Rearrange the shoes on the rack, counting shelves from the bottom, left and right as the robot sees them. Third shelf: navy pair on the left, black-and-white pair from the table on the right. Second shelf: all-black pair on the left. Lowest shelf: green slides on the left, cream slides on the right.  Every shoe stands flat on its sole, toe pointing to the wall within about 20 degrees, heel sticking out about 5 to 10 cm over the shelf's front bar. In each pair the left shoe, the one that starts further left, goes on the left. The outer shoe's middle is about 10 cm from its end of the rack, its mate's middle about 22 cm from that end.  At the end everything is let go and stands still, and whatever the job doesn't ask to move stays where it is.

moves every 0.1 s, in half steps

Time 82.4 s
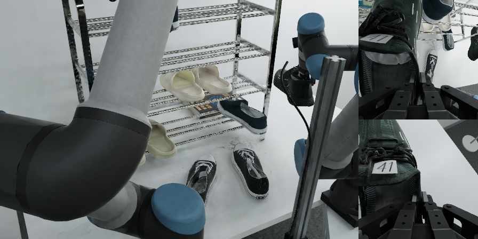C529 R618632550529584546596474486005 L489544460520587545587463533006

L500496498
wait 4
L499516496498500498494
L500566490490494500494
L498632482480488500494
L499686474472484502494
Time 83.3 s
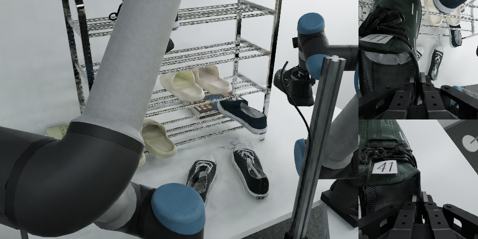C529 R618632550529584546596474486005 L489559458518590539585465540006

L496702468470482502494
L496684468474484503494
L495628476482488504494
L498562488492496502494
L500516498
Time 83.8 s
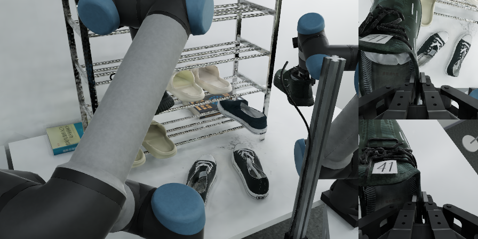C529 R618632550529584546596474486005 L488589452514595526581474552006

hold
hold
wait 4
L498512511501498504494
L492540540504496511494
L485578578508492521494
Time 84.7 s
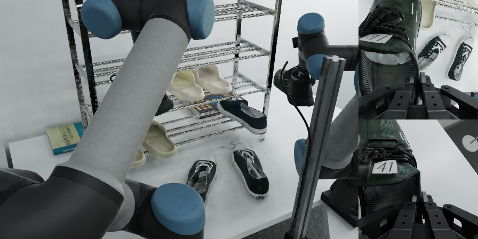C529 R618632550529584546596474486005 L487593457510595528582476553006

L477610607512490528494
L470628614515488534494
L467632607517490535494
L467622588517490533494
L470600563515492525494
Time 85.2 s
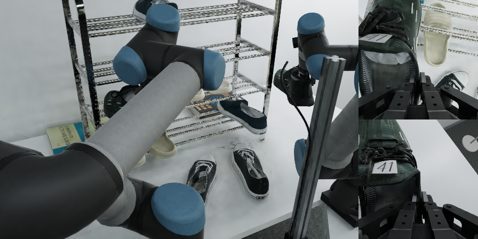C529 R618632550529584546596474486005 L480620479484590539581490557006

L479564537509494516494
L491530516506498507494
L499508504
hold
hold
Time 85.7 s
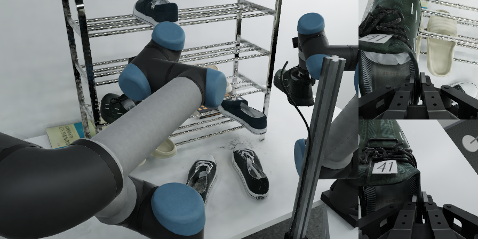C529 R618632550529584546596474486005 L478626483479588542581492558006

hold
L498498509
L492500532498504500494
L480502563496510499494
L463506589498516498494
L447510599500518500494
